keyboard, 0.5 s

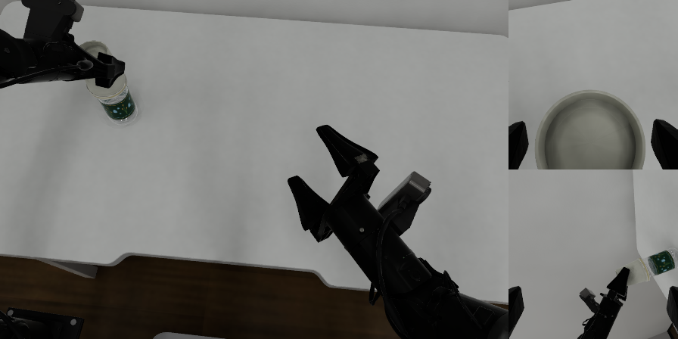R 72 459 213, -51 13 85, -25 92 -29, 95. L -268 524 434, 21 75 63, 95 -1 -30, 82. Camera 694, 0 92 40, 100 0 0

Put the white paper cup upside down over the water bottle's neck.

L> a5 r21 s18 z14
